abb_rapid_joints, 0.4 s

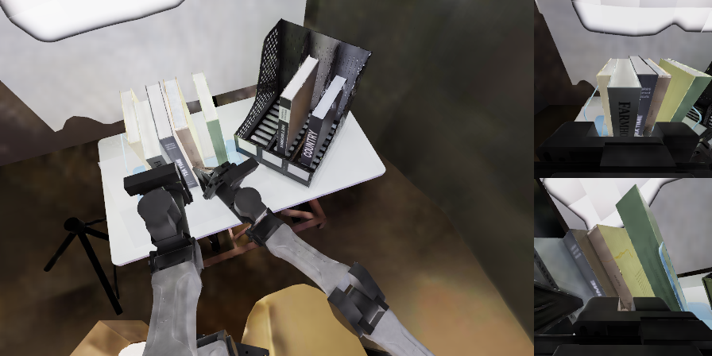R joints 58 178 154 33 3 25, 404 417 77, 57 80 17, 78 -46 -43, 0. L joints 30 74 31 29 -2 0, 339 448 138, 83 51 -23, 52 -85 0, 30. Camera 93 168 744, 44 8 -90, 19 -98 0
T_ROB_R: MoveAbsJ [58.3,178.0,154.5,33.5,3.3,25.3], vmax, fine, tool0;
T_ROB_R: g_MoveTo 0.0;
T_ROB_L: MoveAbsJ [29.7,73.6,30.7,29.4,-1.6,-0.2], vmax, fine, tool0;
T_ROB_L: g_MoveTo 29.5;

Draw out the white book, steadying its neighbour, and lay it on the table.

T_ROB_R: MoveAbsJ [58.1,177.9,154.0,33.7,1.8,25.6], vmax, fine, tool0;
T_ROB_L: MoveAbsJ [27.8,54.4,20.9,21.5,-2.3,-1.1], vmax, fine, tool0;
T_ROB_L: g_MoveTo 0.0;
